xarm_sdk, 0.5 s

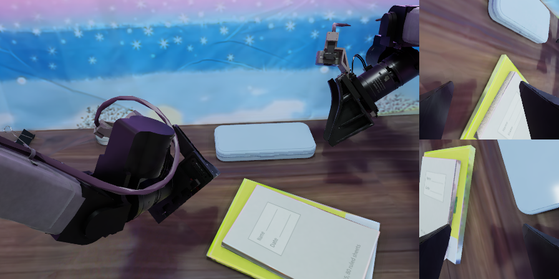R 409 -197 82, -18 81 -56, 80 -22 -56, 87. L 303 57 69, 79 -34 -51, 14 -71 69, 79. Camera -110 38 532, 75 -1 -66, -2 -100 0
right.set_servo_cartesian([408.7, -197.4, 82.0, -134.9, -37.5, 43.4])
right.set_gripper_position(846)
left.set_servo_cartesian([302.7, 57.2, 68.8, 126.7, -31.0, 45.6])
left.set_gripper_position(774)

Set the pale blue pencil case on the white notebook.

right.set_servo_cartesian([452.2, -199.9, 67.6, -160.7, -48.6, 72.8])
right.set_gripper_position(850)
left.set_servo_cartesian([362.4, 16.3, 71.7, 116.7, -11.0, 62.8])
left.set_gripper_position(782)
